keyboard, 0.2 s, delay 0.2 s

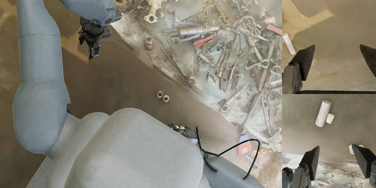R 147 1359 109, 1 93 36, -97 -8 23, 54. L -214 1314 397, -30 94 -18, 52 0 -86, 69. Camera 1467, 0 99 17, 100 0 0

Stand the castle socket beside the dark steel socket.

R> d1 f21 s9 k2 e7 l1
